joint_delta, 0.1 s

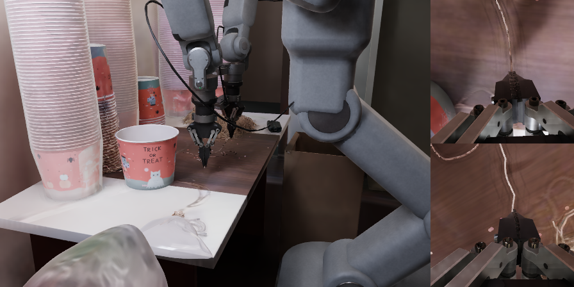R joints -121 -63 42 124 105 -20 10, 288 -207 34, 1 0 -100, 87 -49 1, 0. L joints 128 77 -60 -120 -102 29 -9, 286 91 35, 0 0 -100, -99 -14 0, 0. Camera -46 1098 428, 27 -91 -30, -96 -29 0

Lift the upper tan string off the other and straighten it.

R500500500500500500500499 L500500500500500500500499
